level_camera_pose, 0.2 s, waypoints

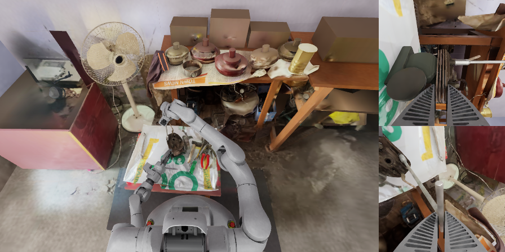R -181 887 841, -30 70 65, -81 -55 22, 11. L -171 1164 701, 47 0 88, 0 -100 0, 23. Camera 1290, -2 78 63, 100 3 0
R455722460470570565419445522011 L457791425547500588500400500023

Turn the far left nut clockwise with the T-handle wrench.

R457723458474573563435439545000 L457791425547500588501400500000
